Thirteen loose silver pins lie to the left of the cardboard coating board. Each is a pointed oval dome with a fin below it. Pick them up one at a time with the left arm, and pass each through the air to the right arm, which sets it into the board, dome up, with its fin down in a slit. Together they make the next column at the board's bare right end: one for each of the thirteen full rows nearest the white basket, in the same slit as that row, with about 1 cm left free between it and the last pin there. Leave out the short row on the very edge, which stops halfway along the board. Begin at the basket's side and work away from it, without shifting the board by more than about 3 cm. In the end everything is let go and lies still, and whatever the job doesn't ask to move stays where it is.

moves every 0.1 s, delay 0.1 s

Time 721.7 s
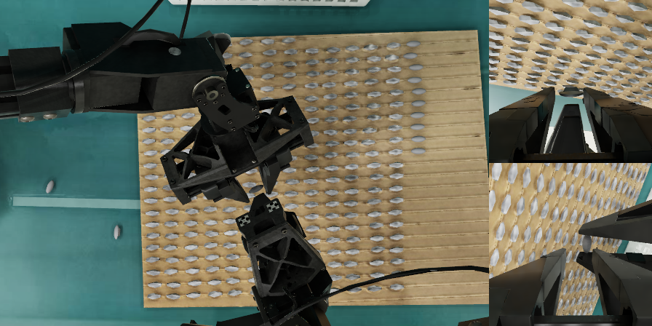C586 R499651246470572562468431565014 L498655249521588457590500543017

R499491502499501503500 L500497500
R499492502
R499492502 L500498499
R499492502
R499492503
R499492502
R499492503
R499492502
R500492502
R499491503500502503500 L499500499
R499490504502502503500 L500498498499500499500
R499488505502502504500 L501496495497501499500
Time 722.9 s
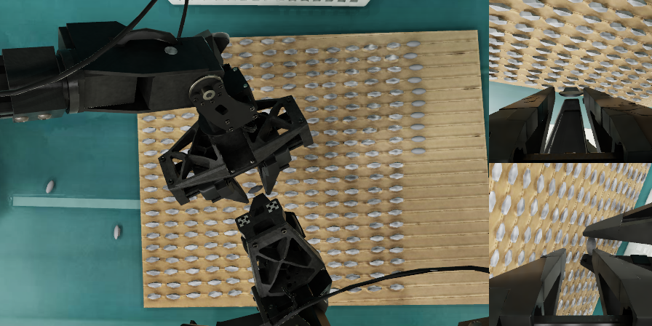C586 R499650246470572562468431564014 L498653249521587456591499542017

R499488505502502504500 L502496494496501498500
R499490504501502503500 L503495493495500498500
R499490502500501503500 L503495494496499498500
R498491501500501503500 L503495493496500499500
R498491501500501503500 L504495494496500498500
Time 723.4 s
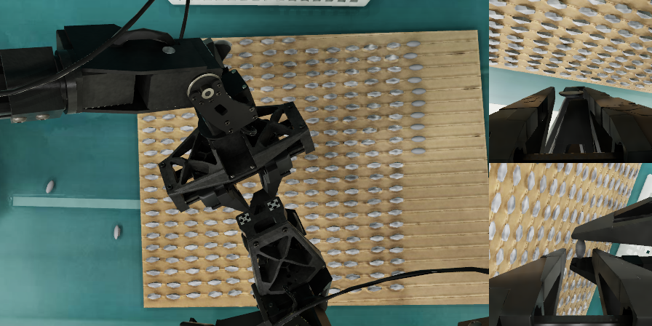C586 R499649248470570564469429563014 L499652246523584451591500542017

R499492501 L503496494496500498500
R499492500 L503497496
R499493501499501503500 L501499498
R499492501499501503500
R499492502499502503500
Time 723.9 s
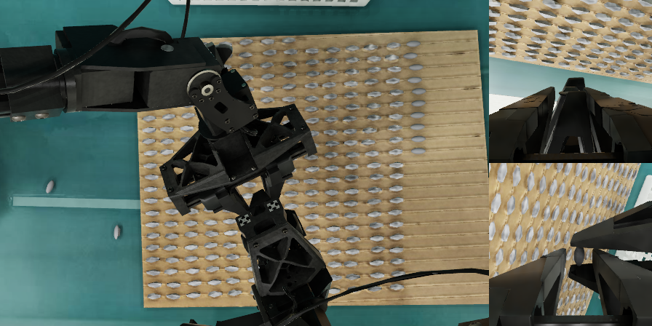C586 R499649247469570564469429562014 L500650245525582448591500542017

R499492502499502503500
R499492502499502503500
R499492502499502503500
R499492502499502503500
R499492502499502503500
R500492502499502503500
R499492501499501503500
R499492502499502503500
R499492502499502503500
R499492502
R500492502499502503500
R499492502499501503500
R499492501
R499492502499502503500
R499492502499502503500
R499492502499502503500
R499492502499502503500
R499492502499502503500
R499492501
R499492502
R499492502
R500493502
R499492502499501503500
R499491502 L501500501501500501500
R498492502 L501501501
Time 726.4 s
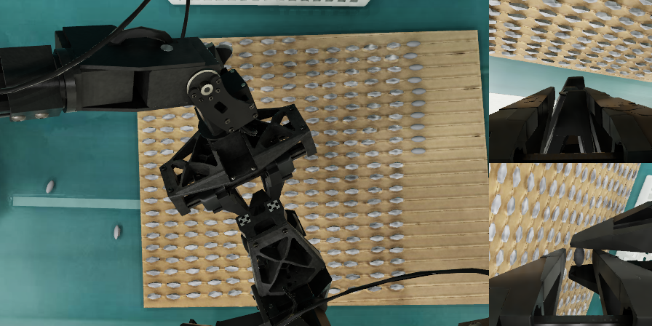C586 R499649247469570564469429563015 L500650245525582448591499542017

R499492503500501502500 L501501502
R498491502 L502501502501499500500
R499492503500501502495 L501501502
R499491502500501502495 L501500501
R498492502500501503495
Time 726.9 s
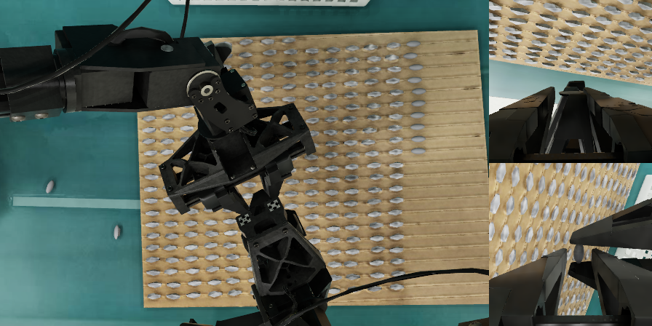C586 R499649248469570565469428562012 L499651245524583449591499542017

R498492501500501503495
R498492501499501502495
R499492501499500502495
R498492501499500502495
R499493500499500502495
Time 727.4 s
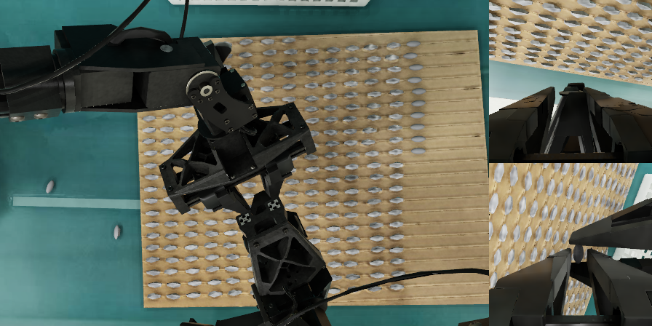C586 R499649248469569565469428562006 L499651246525583450590499543017

R499493501500501502507
R499493501
R499493500
R498493501
R498492500
R498493501
R499493500
R498493501
R498493501
R498492500
R498492500
R498492500
R498493501
R498493501
R498493500
R498493500
R498493501
R498492501
R498493501
R498493500499500502514
R498492500
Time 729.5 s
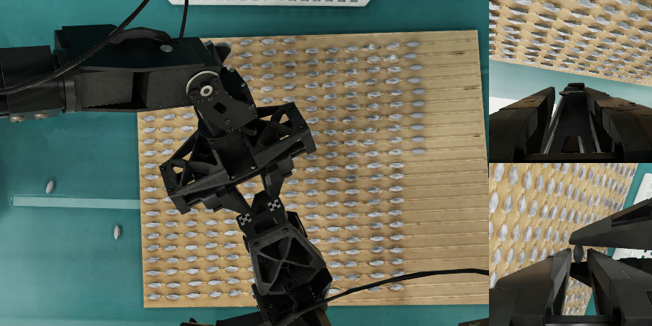C586 R499649248469569565469428562008 L500651246525583450590499543017

R498492500
R498492502500501502494
R498492501500500503494
R498493501499500502494
R499493501
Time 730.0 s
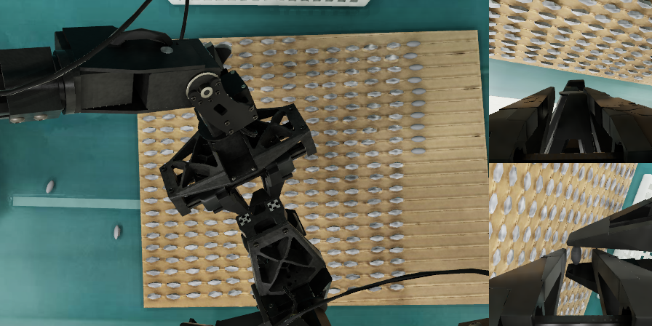C586 R499649248469569565469428562013 L500651245525583449590499543017

R499494501
R499493501
R500493501
R499493501
R499493501
R499493501
R499492501
R499493501
R499492501
R499494501
R499494501
